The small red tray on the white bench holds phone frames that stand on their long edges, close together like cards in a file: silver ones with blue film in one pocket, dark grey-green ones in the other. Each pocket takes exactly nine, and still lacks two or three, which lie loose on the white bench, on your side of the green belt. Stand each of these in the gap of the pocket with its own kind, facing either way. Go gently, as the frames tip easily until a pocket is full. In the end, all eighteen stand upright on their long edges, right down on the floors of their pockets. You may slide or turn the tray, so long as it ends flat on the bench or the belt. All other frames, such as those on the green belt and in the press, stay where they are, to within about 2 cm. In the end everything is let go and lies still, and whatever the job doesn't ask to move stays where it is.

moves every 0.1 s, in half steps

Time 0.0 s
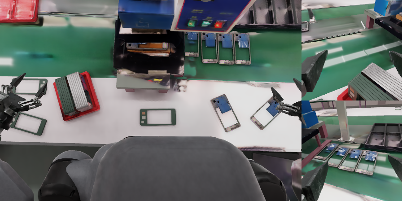C579 R614668303463526589592498539089e604633155 L393666304539526588591500459088e415672169

R502504498500496496500 L504500494496502502500
R502508494497492492500 L507502489490506507500
R507516487495480482500 L518502477479512516500
R509522481494472472500 L525504464470516522500e443410466
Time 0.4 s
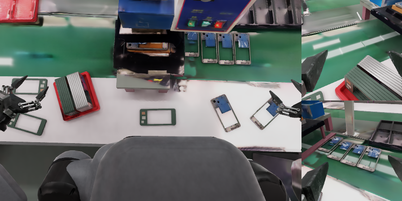C579 R614670301456532584587490549089e608631157 L395666300542538582589501454088e409665167

R516528479493466466500 L533502453462520527500e429378463
R516532475491460463500 L536506445456524531500
R520534476491460461500 L534504449460524531500
R518532477491460461500 L531504456464520527500e444378500
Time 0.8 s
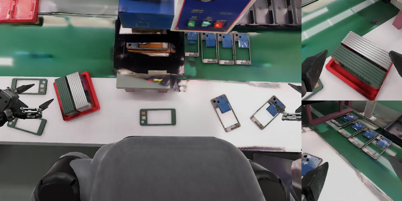C579 R617678295446551567563472572089e617626164 L402667291543567561580503440088e396644163

R516532477491460461500 L524502466473514520500e460390497
R516530477491458461500 L514506473479510516500
R514530475491458463500 L507502487490506507500
R514530477491460463500e531454536 L504500498e496454496
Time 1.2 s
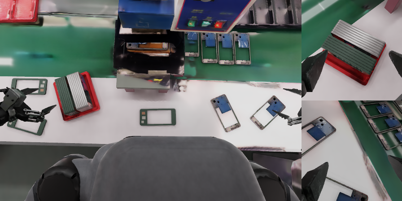C579 R620685289446571546529464589089e624622172 L405667287540577550576503435088e391630163

R512532477491460461500e527448534 Le501446490
R512534473489458461500 L496504494
R508532471489456463500 L498502496
R508530475491458463500 Le502458496
